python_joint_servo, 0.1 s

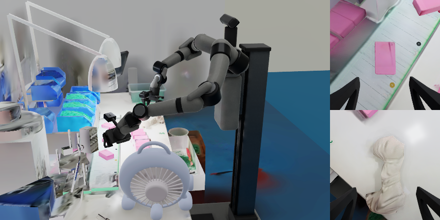R joints -21 77 -36 -133 49 61 -12, 355 -225 71, 16 21 -96, 73 -68 -2, 78. L joints -36 49 -37 -83 27 24 -43, 564 229 87, 39 -53 -75, -81 -59 -1, 64. Camera 479 1801 815, -9 -93 -34, -100 10 0
right.servo_j([-0.371, 1.351, -0.633, -2.328, 0.855, 1.057, -0.205])
right.gripper.move(0.078)
left.servo_j([-0.633, 0.847, -0.654, -1.447, 0.474, 0.413, -0.755])
left.gripper.move(0.064)

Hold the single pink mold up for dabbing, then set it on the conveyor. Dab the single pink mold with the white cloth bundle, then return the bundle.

right.servo_j([-0.386, 1.371, -0.627, -2.341, 0.872, 1.057, -0.194])
right.gripper.move(0.080)
left.servo_j([-0.629, 0.939, -0.667, -1.512, 0.524, 0.422, -0.743])
